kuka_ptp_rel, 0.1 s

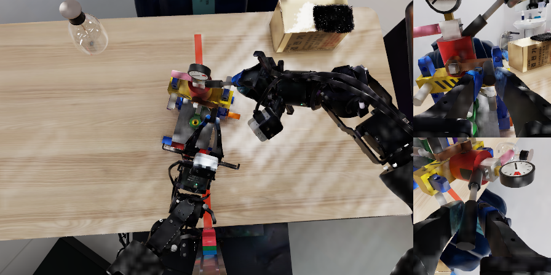R joints 53 49 -61 84 -42 27 36, 372 -73 236, 37 72 -59, 33 49 81, 14. L joints -2 -3 42 61 -6 26 -40, 324 -25 163, 93 -32 19, -29 -94 -17, 12. Camera 154 1 750, 22 -2 -98, -5 -100 1

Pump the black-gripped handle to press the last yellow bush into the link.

R: PTP_REL {A1 -0.30, A2 0.15, A3 -0.03, A4 -0.24, A5 0.12, A6 -0.69, A7 0.11}
R: GRIP(0.0)
L: PTP_REL {A1 -0.05, A2 0.08, A3 0.01, A4 -0.16, A5 -0.01, A6 -0.02, A7 -0.06}
L: GRIP(0.0)
